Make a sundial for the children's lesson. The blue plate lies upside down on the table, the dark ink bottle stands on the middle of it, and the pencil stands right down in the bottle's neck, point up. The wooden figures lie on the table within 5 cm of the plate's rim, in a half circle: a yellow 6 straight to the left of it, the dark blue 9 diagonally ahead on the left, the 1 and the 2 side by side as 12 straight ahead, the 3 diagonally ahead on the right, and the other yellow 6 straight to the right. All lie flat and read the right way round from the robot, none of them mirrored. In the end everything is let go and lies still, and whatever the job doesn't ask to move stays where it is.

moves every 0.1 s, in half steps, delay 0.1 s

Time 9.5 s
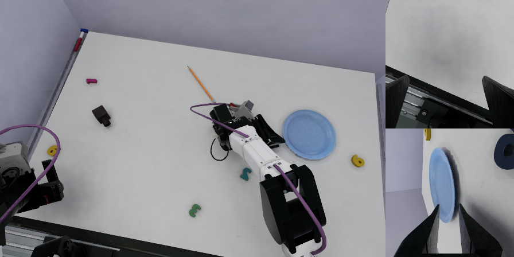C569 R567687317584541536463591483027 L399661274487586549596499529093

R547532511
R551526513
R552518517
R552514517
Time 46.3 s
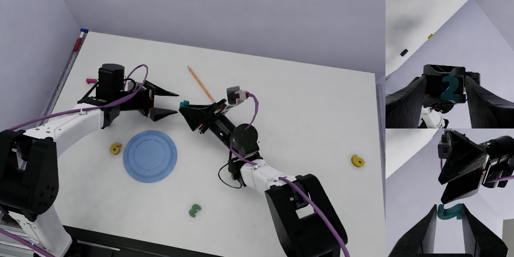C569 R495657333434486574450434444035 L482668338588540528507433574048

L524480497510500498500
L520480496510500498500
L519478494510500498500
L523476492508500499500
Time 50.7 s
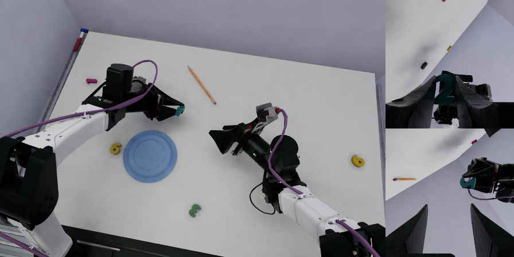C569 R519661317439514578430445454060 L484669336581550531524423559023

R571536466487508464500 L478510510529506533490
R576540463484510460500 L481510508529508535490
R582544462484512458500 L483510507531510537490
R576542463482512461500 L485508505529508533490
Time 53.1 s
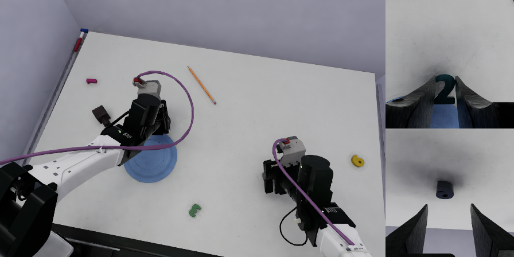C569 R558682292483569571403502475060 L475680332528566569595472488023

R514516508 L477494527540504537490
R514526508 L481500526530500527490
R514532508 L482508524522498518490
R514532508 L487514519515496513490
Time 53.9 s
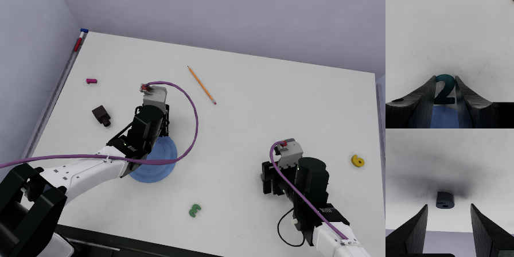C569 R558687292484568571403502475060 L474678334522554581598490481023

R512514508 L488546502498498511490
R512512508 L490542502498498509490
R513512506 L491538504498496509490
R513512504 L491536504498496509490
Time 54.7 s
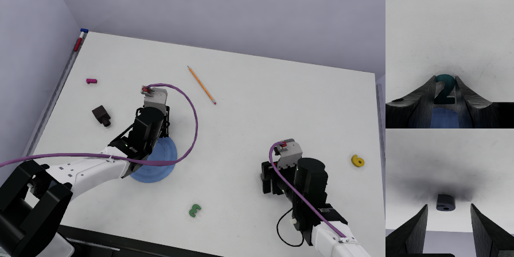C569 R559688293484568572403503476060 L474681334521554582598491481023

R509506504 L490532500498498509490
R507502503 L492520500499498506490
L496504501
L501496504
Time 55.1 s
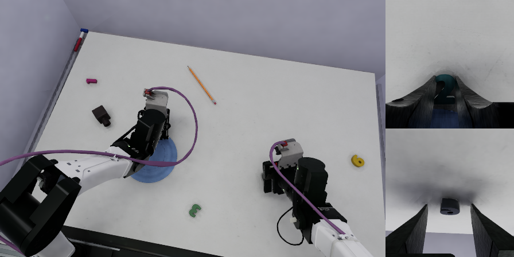C569 R560689293486568572403503477060 L473685334518556581598494482023

L502496502
hold
hold
R498500500500498500460
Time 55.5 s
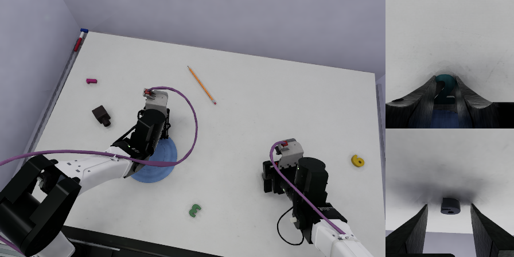C569 R560689293486568572403503477060 L472685334518556581598495482023

R498500498500498500460
R498500498500500500460
R500500500498500500475
R500500500498500500475
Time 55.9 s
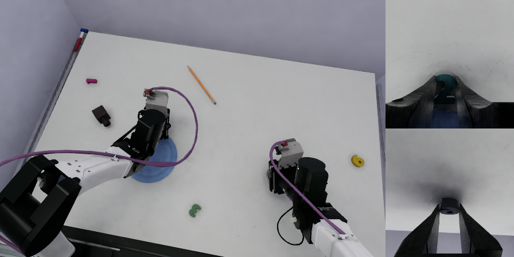C569 R560689293486568572403504477026 L473685334518556581598495482023

R498498500500500500475
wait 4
R498494500 L500498502500500498514
R498490500 L500498502500500498513
R500478500 L500492502500500498512
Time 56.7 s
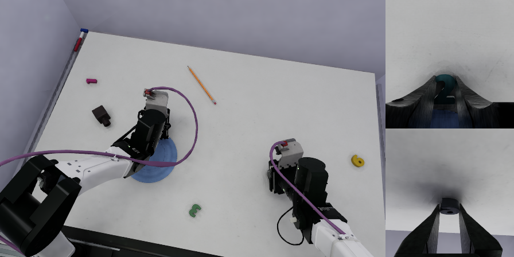C569 R560689293486568572403504477026 L473685334518556581598495482029

R500468500 L500488502
R496442501498500502490 L500466500
R495418507501502504490 L500446500
R483410517505504515490 L502426500498500498500
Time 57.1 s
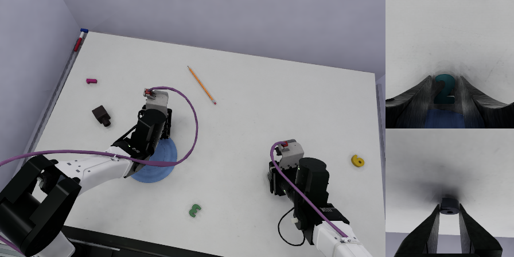C569 R560687292486570570403503477026 L473685334518556581598495482035

R473418519505510526490 L502408500499498494500
R458444514502514540490 L507416497490492490500
R446462514499518551490 L510438486479488486500
R439464520501520559490 L512466475464482480526
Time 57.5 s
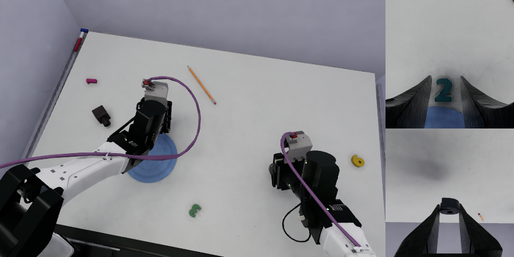C569 R558677295483567573402496481026 L474674336518556581598493483035

R434460527506520562490 L512486465453478478526
R431456535508522564490 L513494459448476475519
R428456538510522565490 L514500455445476476500
R425464535508520566490 L511514451441474477500
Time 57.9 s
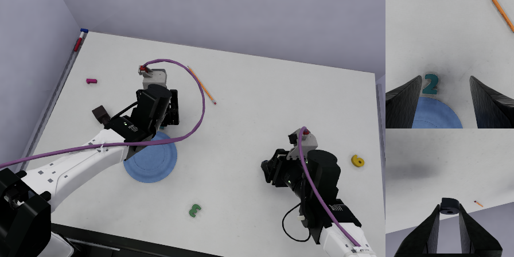C569 R553674297476561575404472493026 L477667336518566573598480494060

R424470531506520566490 L509526449437474477500
R428474526504520566490 L504530448435472478500
R428470528504520566490 L506526446435472478500
R430466530506520566490 L503520451435472478500
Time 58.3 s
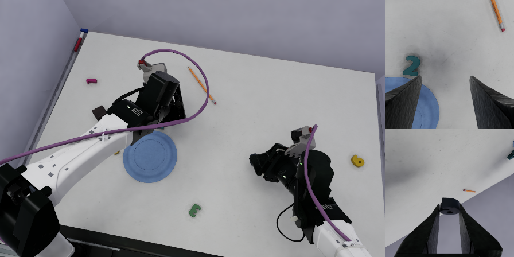C569 R545671301469552579415447502026 L481666333520578559595469509060

R430462530508520566490 L501514453437470477500
R432462529508520566490 L503512451437470477500
R434460529510520565490 L504512448437470477500
R439458532510522563490 L506510448437472477500
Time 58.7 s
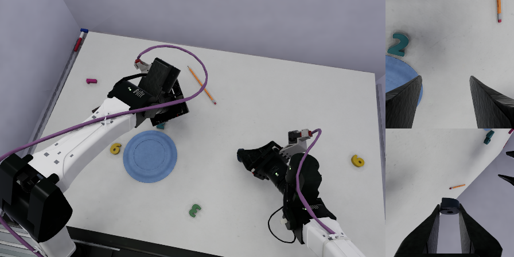C569 R538670303464544582431428508026 L483666332523587544589463526060

R441456532510524563490 L507506450436472475500
R443452533510524563490 L507504450434472476500
R445450533510526565490 L509502449434472476500
R449452532510526565490 L511500449434472476500
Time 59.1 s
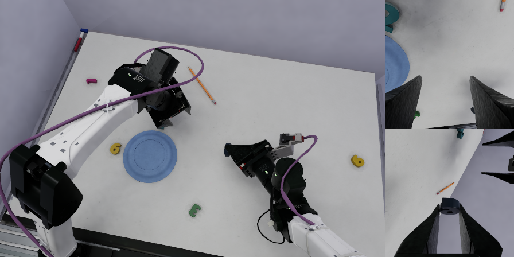C569 R528668307462532587456411514026 L486666329531592524579461547060

R451452530510528565490 L512498447434472476500
R453452529512526563490 L513494449434472476500
R453450529511526559490 L513492451434470476500
R470452526513520544490 L506492458448478481500
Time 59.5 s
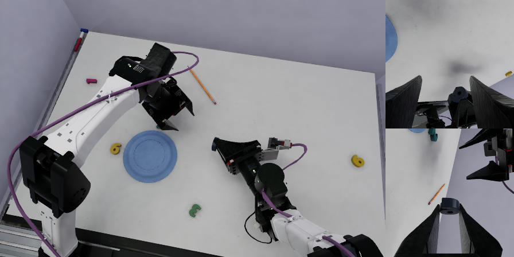C569 R521668310464524590478404517026 L488666326539592509570465563060

R477448529513516534490 L508492458448478481500
R478444533515512528490 L511488459445476480500
R479448528514510522490 L515484462441474477500
R481460520511506516490 L515486462438472475500
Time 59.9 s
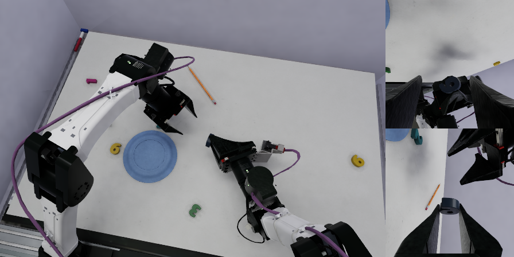C569 R517666312469518593495402517026 L491666323548588495559472576060

R490470512509504513490 L510488468448478481500
R494472511508502511490 L508486468452480483500
R494472511510502508490 L508486466452480483500
R492474510510502508490 L508488468450480483500
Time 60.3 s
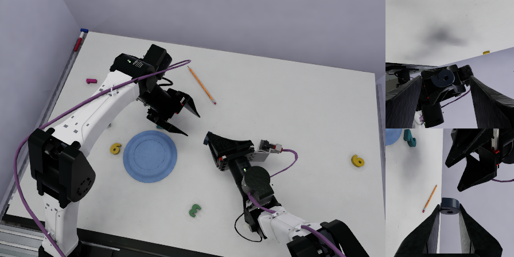C569 R516665312469516594498401516026 L493665321557581486549480585060

R494476509507500507490 L503494471457484486500
R495482505505500505490 L501496471457484486500
R496490501 L500498469455484486500
R498496498 L499498474459486489500
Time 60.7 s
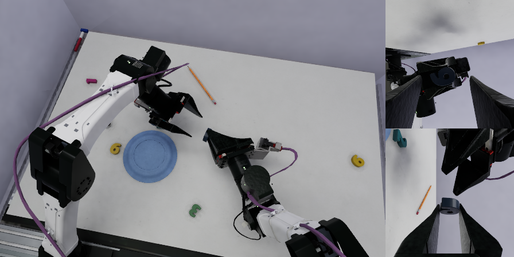C569 R515662314470512595501401513026 L495664319563575480543488589060

L498494480468488490500
L497494484474490493500
L495498485477492494500
L493498487479494496500
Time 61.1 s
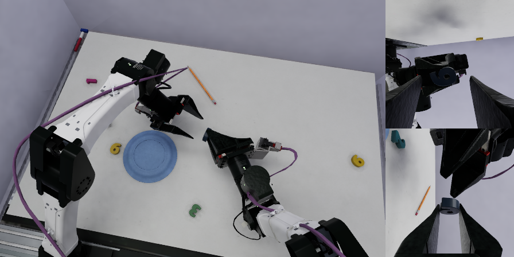C569 R515662314470511595502401512026 L496664318566572477540493592060

L491496487481494495500
L491498487483496497500
L491502487486498501500
L496500489490500502500
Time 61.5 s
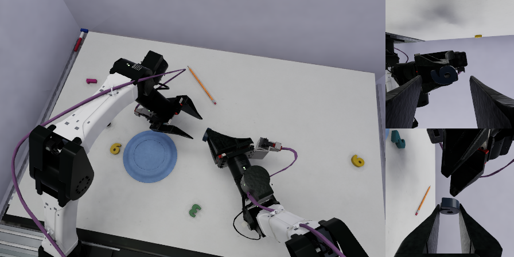C569 R515662314470511595502401512026 L495664317568569475538497593060

L499500492
L501500496
hold
hold
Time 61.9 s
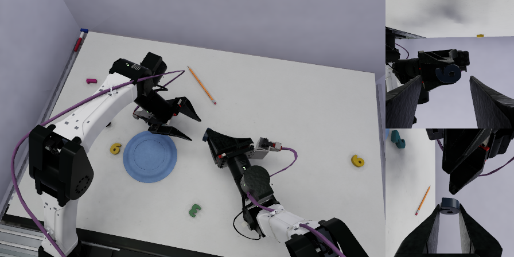C569 R515662314470511595502401512026 L494664315567568472537502593060

L503500504
L503498504
L503498504
hold
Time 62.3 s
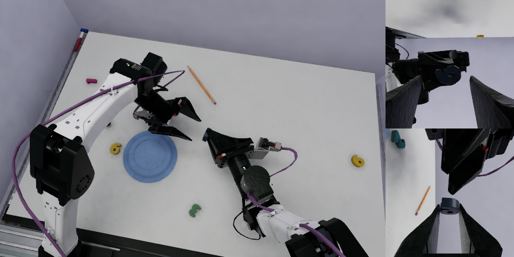C569 R515662314470511595502401512026 L495664316567568472537502593060

hold
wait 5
L508504499
L519506492
L528506489504500499500
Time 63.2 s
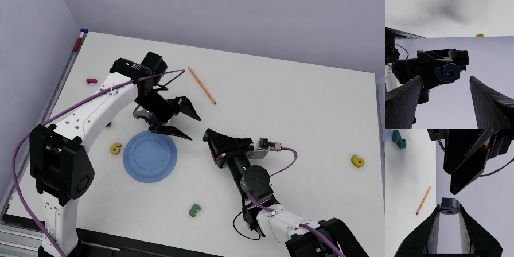C569 R515662314470512595502401513026 L495664316567568472537501593060

L534508483
L533508480
L527502483
L514496489
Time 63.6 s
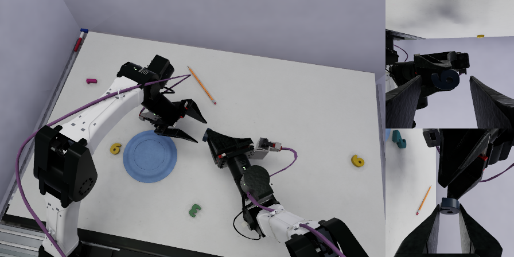C569 R515662314470512595502401513026 L499665315568568472538500593060

L512496490
L512494490
L516492487
L519492484
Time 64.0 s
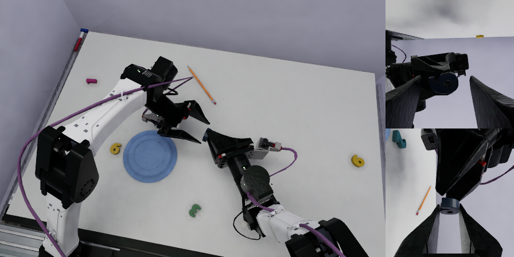C569 R515662314470512595502401513026 L501666314568568473537500593060

L513492485
L508492488
L502492491
L499492492
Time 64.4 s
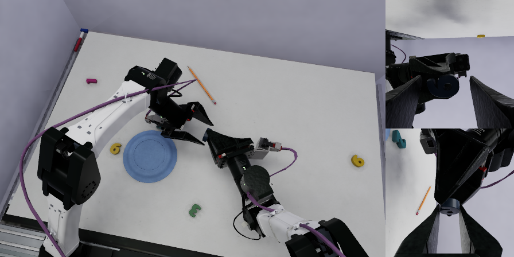C569 R515662314470512595502401513026 L503666313568568472537500593060

L499492492
L499490492
L501482496
L502478498
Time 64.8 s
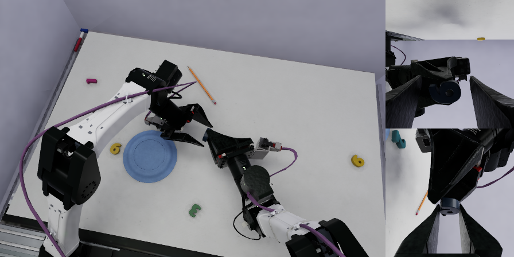C569 R515662314470512595502401513026 L503668312567569472537502593060

L502480500
L500488500502502498460
L500498500500502500460
L500504500498502500460
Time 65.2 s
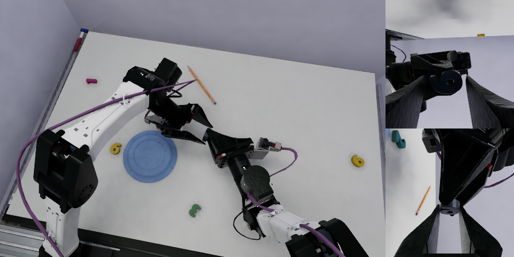C569 R515662314470512595502401513026 L503664312568569474537499593044

L500504500498502500463
L500504500498502500463
L500504500498502500463
L500506500
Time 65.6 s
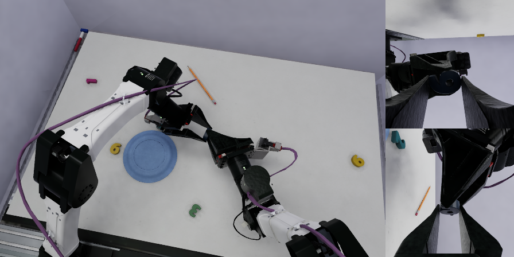C569 R515662314469511595502401512026 L503664312568569474537499593038

R500504500 L500508500
R500506500 L500510498
R500508500 L500510498
R500508500 L500510498
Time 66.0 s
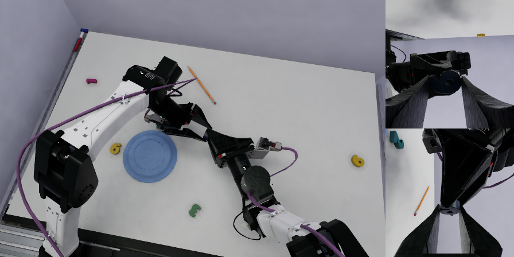C569 R515661314470511595502401512026 L503664312567569474537499593038

R500506500 L500510498
R500506500 L500510498
R500504500 L500508500
L500506500
hold
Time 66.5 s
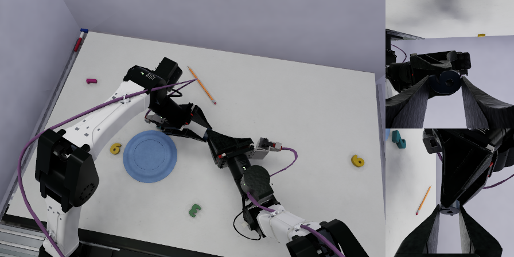C569 R515662314470512595502401513026 L503664312568569473537500593038

hold
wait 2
R500498500502500500526
R500498502502500500526
R500498500502500500524
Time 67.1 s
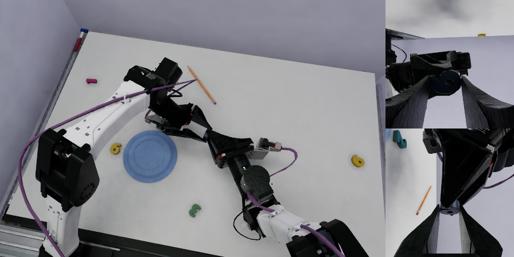C569 R515662314470512595501401513038 L503665312568568472538500593038

hold
L500494502
R500506500 L500494502
R500506500 L500494502
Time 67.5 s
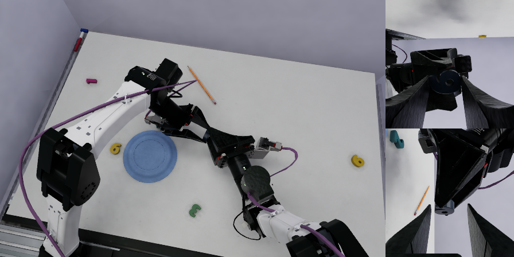C569 R515661314470511595502401512051 L503665312567569472538501593038

R509506496 L500494502
R519506492 L500496502
R539506482 L496496503
R556502473 L493496505
R579496475497496494500 L480498510505498505490
R592482479498492490500 L468500514508498509490
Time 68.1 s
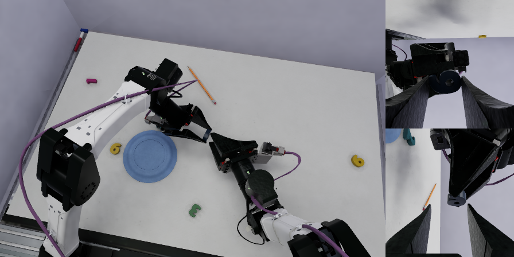C569 R520666311470515594500401516051 L503665312567569472538501593038

R563468488502490491500 L471500510508500509490
R561482486495486483524 L458504514512500518490
R558508483485480474524 L448506516515500528490
R559522481478478472517 L448504514516500530490
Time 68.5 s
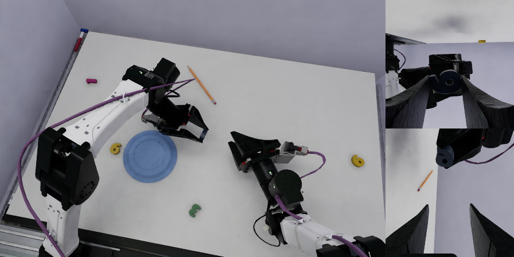C569 R532662310469515594495401515066 L500667313564572473538501593038

R576522483478480470500 L442504517519500533490
R574522484476476468500 L436506516521500537490
R563516486478474470500 L438502516521500537490
R569510487480474469500 L434500519524500538490
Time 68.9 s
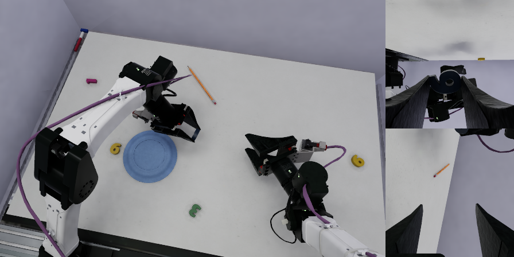C569 R545666309467529590479405524075 L494670315552582477538502592038

R570512483480474467500 L432494519526500540490
R563512480478474472500 L437488520525500536490
R571512478478476470500 L433486521527498538490
R573510476478474470500 L431484521528500539490
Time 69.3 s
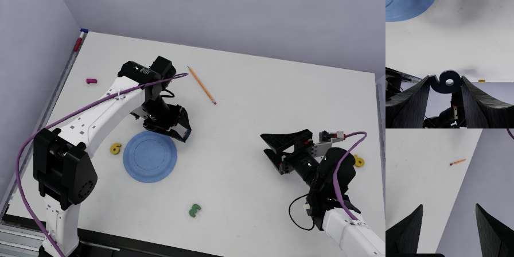C569 R555668310466540585465411528075 L488673316538591482539502592038

R567510475478476472500 L435484521527500536490
R572514474476476472500 L430488519526500540490
R574524470472476471500 L428490518526500542490
R567530469471478475500 L432492515524500540490
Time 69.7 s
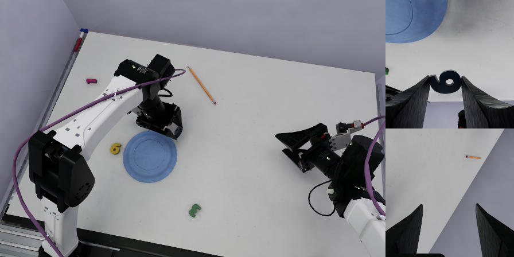C569 R568667310467552579446421530075 L481673319521597492539499592038

R573532466468478473500 L429492513524498540490
R574530463468476473500 L425494514524498542490
R569524467471478477500 L431494511524498540490
R579522467472480473500 L432494515524498542490
